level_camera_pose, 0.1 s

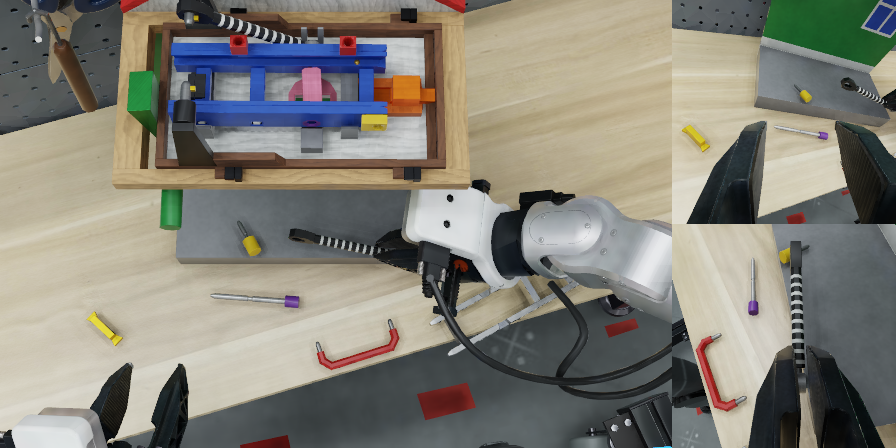R 43 724 175, -80 60 9, 16 7 98, 6. L -134 662 65, 17 39 91, 95 -32 -4, 38. Camera 791, 0 96 26, 100 0 0
R511681294420560509516507598006 L466665266517539591595468496038

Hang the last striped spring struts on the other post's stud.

R505679288412548507516514598000 L471666269515530594589455500030
